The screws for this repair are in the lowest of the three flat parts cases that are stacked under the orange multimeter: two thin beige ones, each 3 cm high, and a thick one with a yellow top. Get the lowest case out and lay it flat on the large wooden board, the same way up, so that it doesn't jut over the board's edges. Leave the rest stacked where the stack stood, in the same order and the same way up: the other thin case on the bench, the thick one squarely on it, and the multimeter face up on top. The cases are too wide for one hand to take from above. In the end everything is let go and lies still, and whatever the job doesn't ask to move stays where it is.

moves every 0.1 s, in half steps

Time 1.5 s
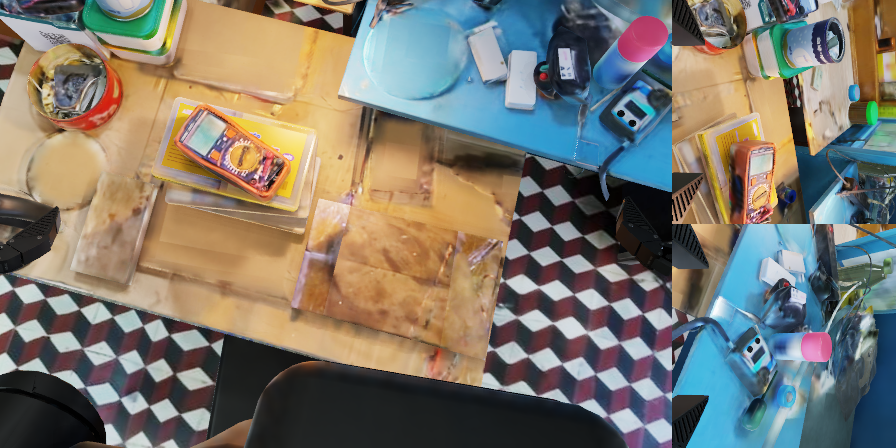C580 R602659291490558581599500512108e578645168 L402662293542559569585500448108e418642180

R482504500494490499491
R466508497486480498491
R451508502482472496481
R447506505483468494484
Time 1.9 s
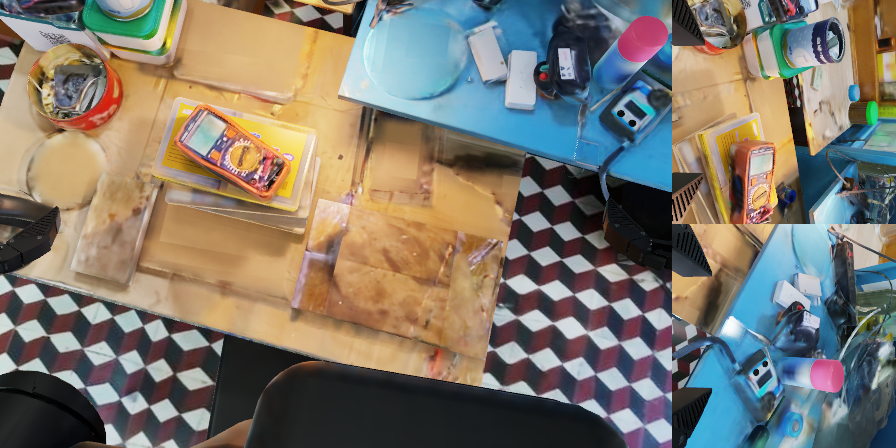C580 R595661290480566572596500527095e588643172 L402662293542559569585500448108e418642180

R442508508483466494478
R444514509481466491484
R442516512481466489479
R440516514483466490485
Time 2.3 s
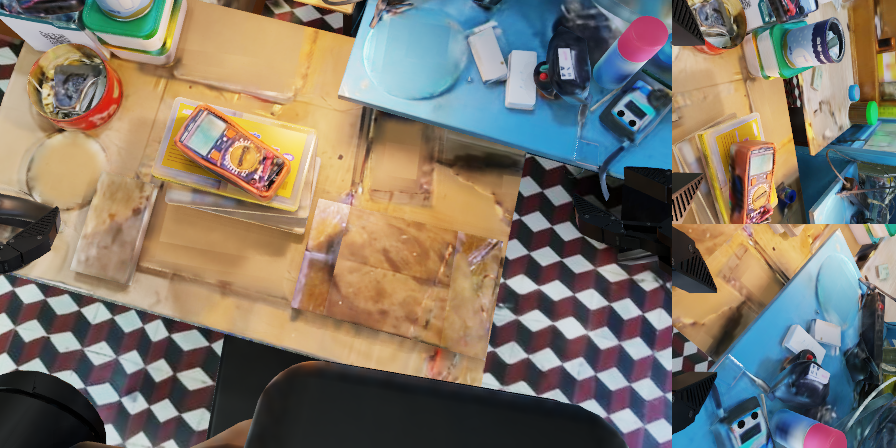C580 R583664292469577556587500549072e605638183 L402662293542559569585500448108e418642180

R435516516485466490480
R435518518485466490486
R433518519487466490480e553460588
R435520520489466488485e542458590
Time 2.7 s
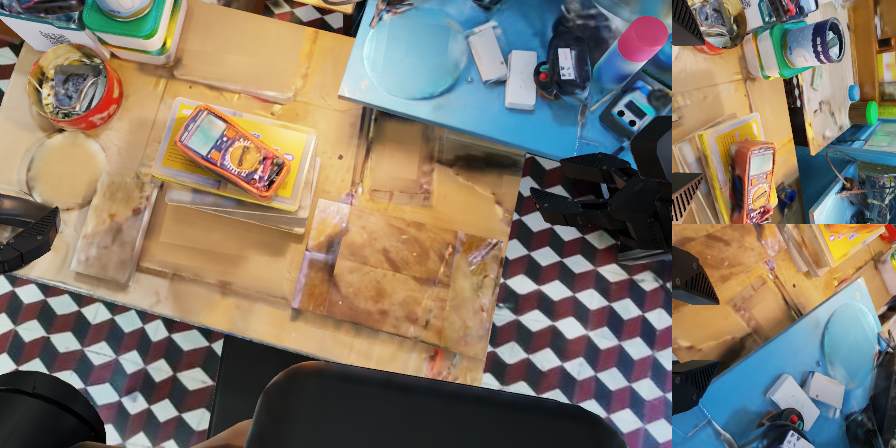C580 R569668295462584540573500568051e616631199 L402662293542559569585500448108e418642180

R464510515493478491490
R458512515495480491486
R443518517493474491488
R450516513493478493491
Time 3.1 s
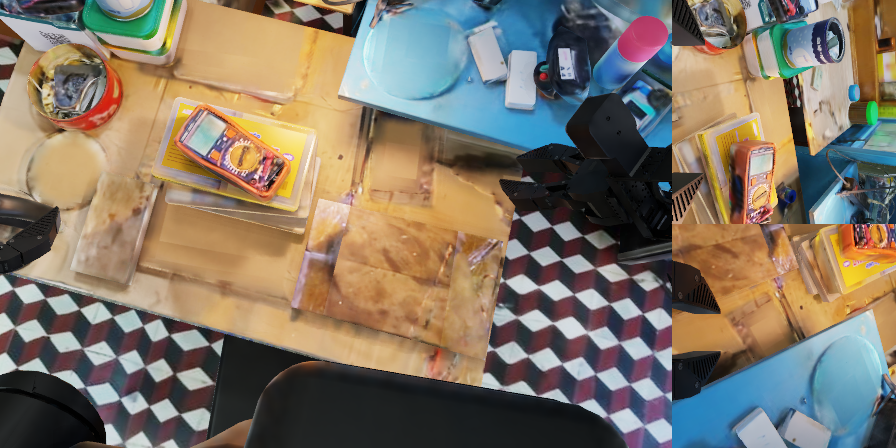C580 R560671298462588529561500579036e618626212 L402662293542559569585500448108e418642180

R451516516495478491486
R441520516495476491489
R441520516495476493492
R439518518497476494488
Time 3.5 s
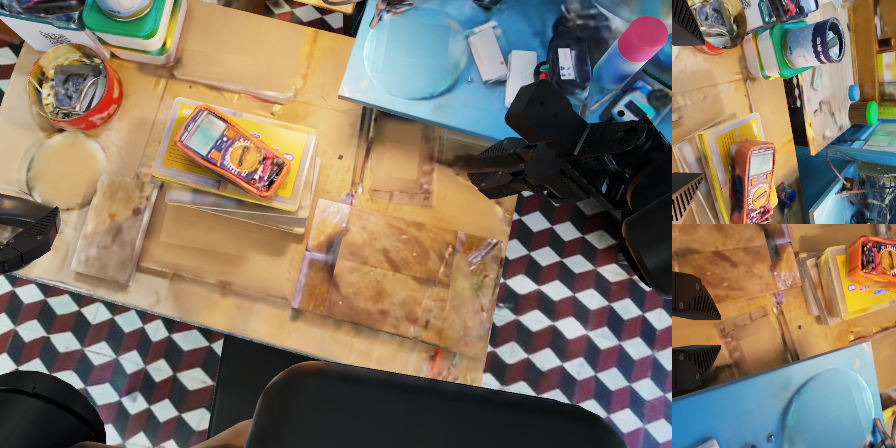C580 R549675301462590520547500588023e617623225 L402662293542559569585500448108e418642180

R439520518497478492490
R442520514497480494492
R456514512499484496500
R466512510500488498493
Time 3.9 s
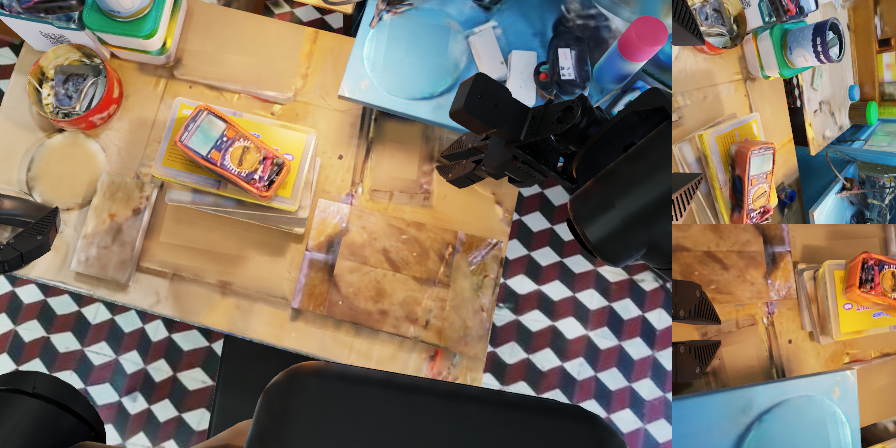C580 R538679304464592514536500593014e612622236 L402662293542559569585500448108e418642180

R471512508500490498494
R473512504498492498500e488490529
R477508505498494498500e491488525
R485504506
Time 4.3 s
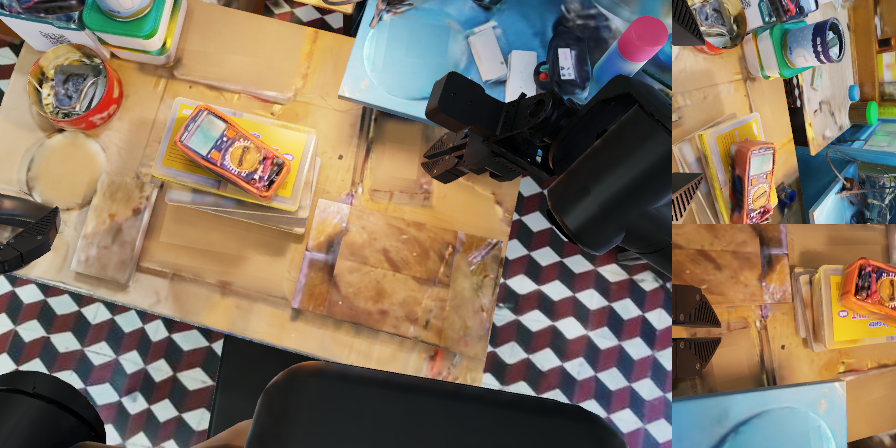C580 R533680305464593512531500595009e610621240 L402662293542559569585500448108e418642180

R485506504500496498500
R488506502
R488506502500496500500
R488506502500496500500
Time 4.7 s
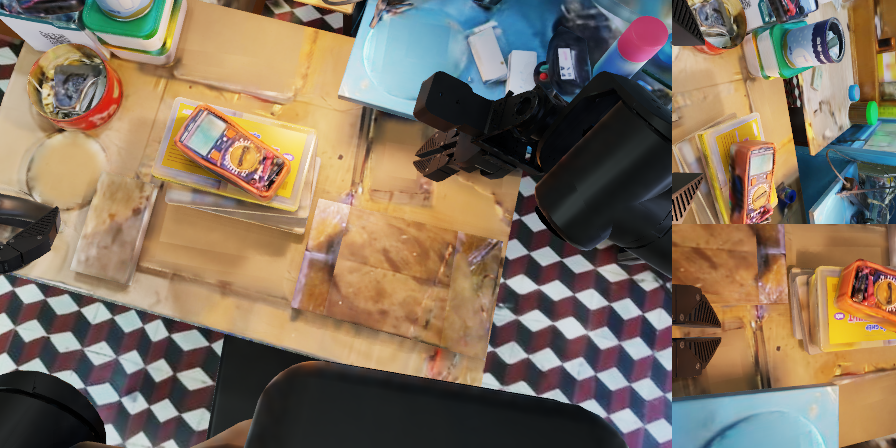C580 R531681305464593511529500596009e608621242 L402662293542559569585500448108e418642180

R490506503498496498500
R494502501
hold
hold
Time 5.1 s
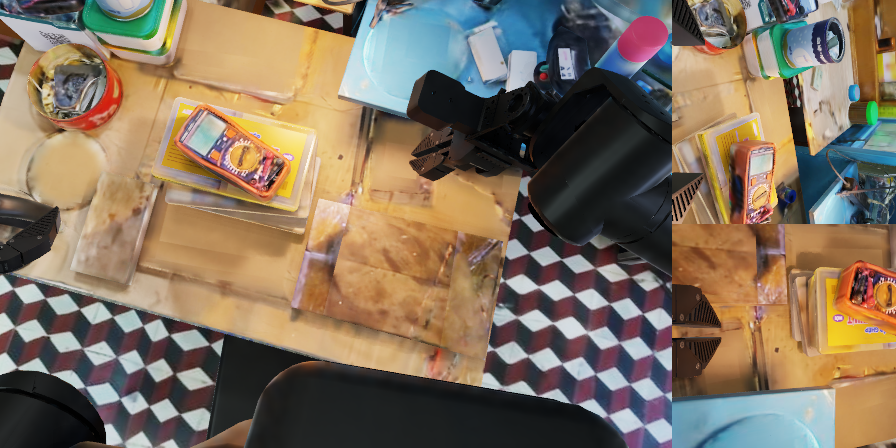C580 R530682306465593510528500596009e607620244 L402662293542559569585500448108e417641180

hold
R490506501500496500500 L501510506496508503500
R479508503500494500500 L503522510491516507500
R481506504 L503520508491514505500
R483506504500496498500 L505520509491514505495e452478510
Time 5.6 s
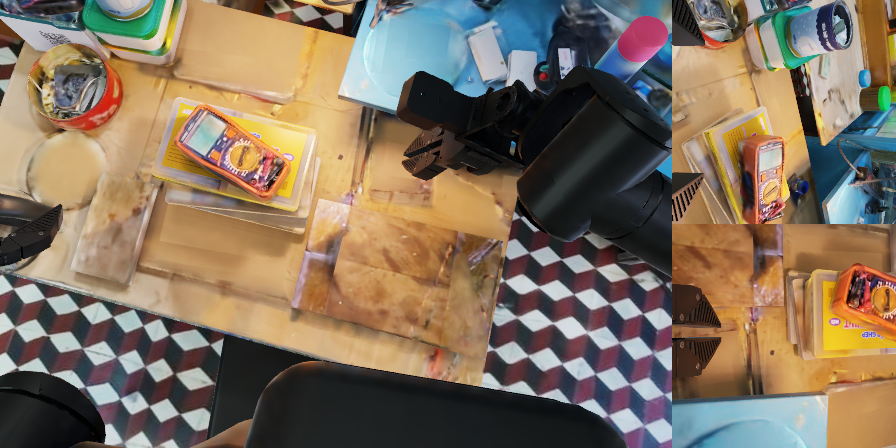C580 R527683306465593509525500597009e605620245 L403665295546564562581500441108e411640183

R481508506500494498500 L505524511489518509495e443474517
R479508503 L505524509489516507495
R481508504500496500500 L505524511491516507495
R477508505500494500500 L504526513491518509500
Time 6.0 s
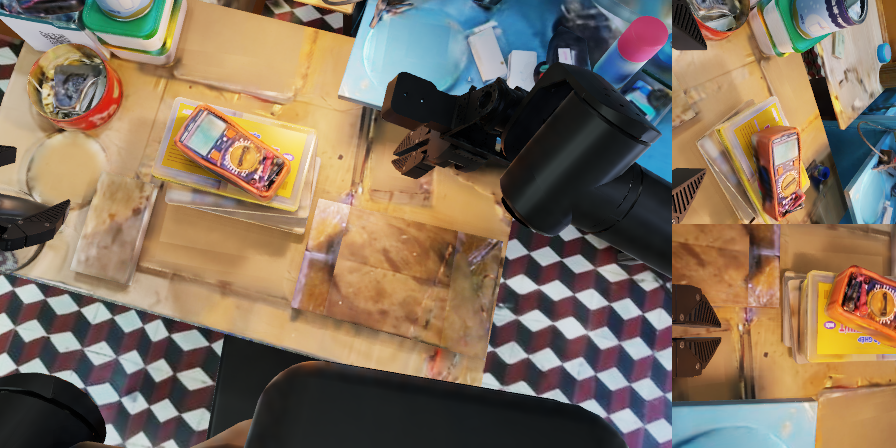C580 R523685307465593508522500598009e603620248 L404670298549570552573500431102e401636187

R479508503 L506522513491516509500
R481508504500496498500 L506522515491516509500
R481508506 L508522515491518509500
R481506506500496500500 L506520515493518507500
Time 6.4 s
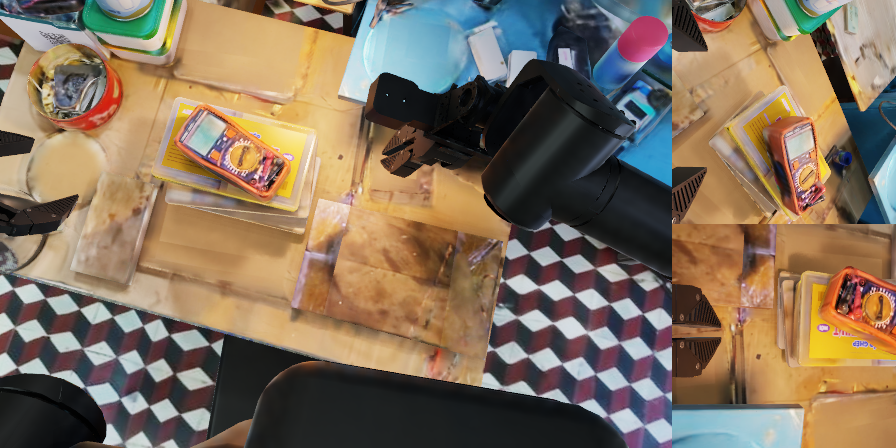C580 R519686308465594507519500598009e600621250 L405674300550577541564500423101e394632194

R481508504500496500500 L506520515493518509495
R481508504500496498500 L506524515492518511495
R479508503e488492517 L508520515493516509500
R481506504500496500500 L508522515493516509500
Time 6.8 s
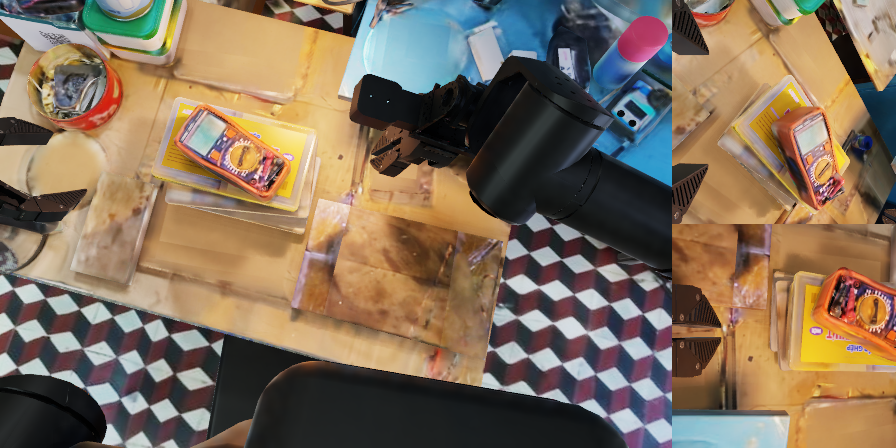C580 R515688309466594506517500599009e597620252 L406678304548582531554500416096e388629201

R483506506 L508522517494518511500
R483508504500496500500 L508520515495516509500
R482508502 L508520515493516509500
R483508504498496500500 L510522515494518511500
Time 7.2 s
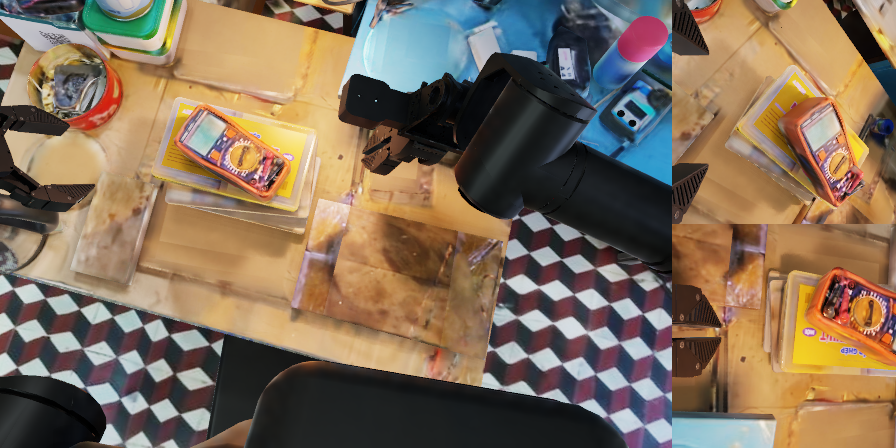C580 R512689309466594505514500599009e595620254 L408682307545586522543500410096e384626209

R481508504 L510520515494518511500
R485508504 L508522515494516511500
R484508502502498500500 L508522517496516512500
R483508504 L510520515497516510500
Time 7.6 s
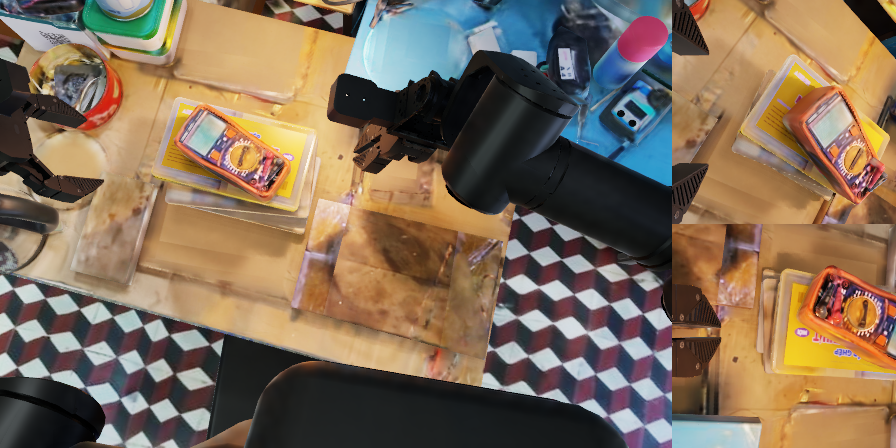C580 R509690310466594505513500599009e592620256 L410686310540590514531500405096e381622218

R484510502500498500491 L510520517496518512495
R484508502500498500491 L508520519496518514495
R484508502500498498495 L510520517496516512500
R490504503 L507512509499510506500
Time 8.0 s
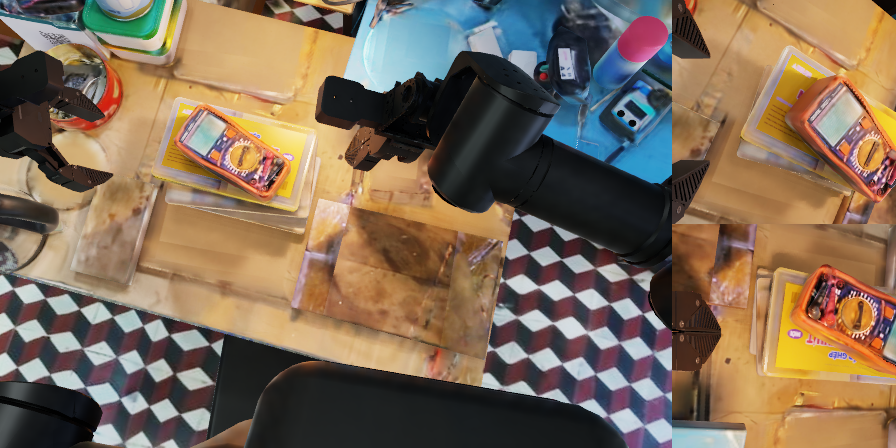C580 R505692310466594504511500599000e589621257 L412690313535594507520500402092e379618227

R492504501 L505512509499510506500
R494506503500498500500 L505514511499510508500
R490508503 L506514513499512510500
R492506503 L507514511499512508500
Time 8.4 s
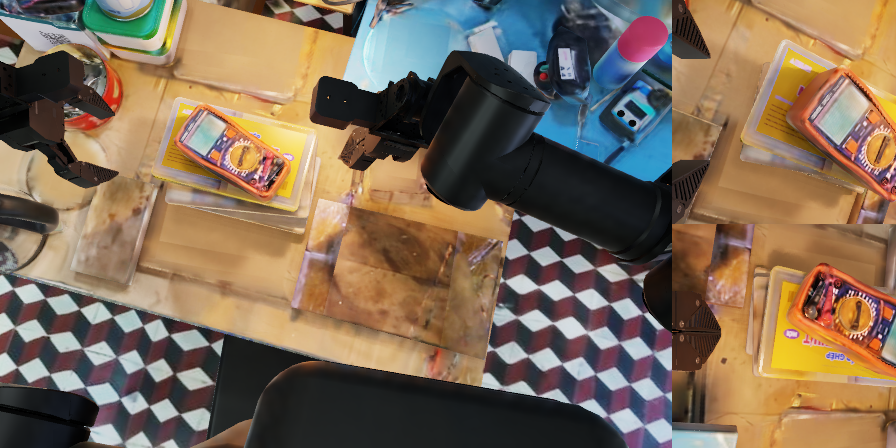C580 R504693311466594504510500599000e588621257 L413693315530595504513500401092e379617231

R492504501 L505508509499508506500
R494504501 L503508506499506506500
R494504501 L503508508499506506500
R494504499 L503510508499508504500
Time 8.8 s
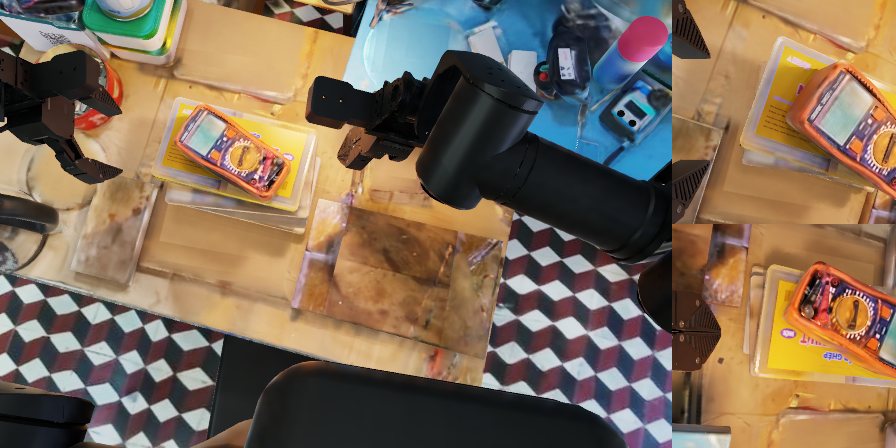C580 R503693311466594504510500599000e586621258 L414695316526596502507500400092e380617235

R494506499 L503508506499508504500
R494506499 L503508506499506504500
R494504499 L505508505499506504500
R496504501 L503506504499504504500
